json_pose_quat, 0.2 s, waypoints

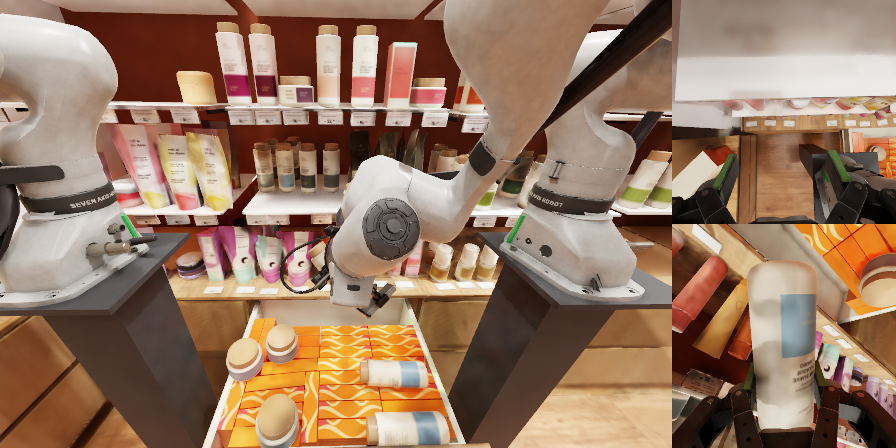R 39 -9 486, 69 19 -70, -57 73 -37, 57. L 137 683 956, 49 -1 -87, 1 -100 2, 91. Camera -427 -3 851, 89 -3 -46, -2 -100 1
{"right": {"position": [0.039, -0.009, 0.486], "rotation": [0.382, -0.362, 0.848, -0.054], "gripper": 0.057}, "left": {"position": [0.137, 0.683, 0.956], "rotation": [0.008, 0.968, 0.009, 0.251], "gripper": 0.091}}

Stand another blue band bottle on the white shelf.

{"right": {"position": [0.062, 0.005, 0.540], "rotation": [0.456, -0.263, 0.849, -0.050], "gripper": 0.017}}
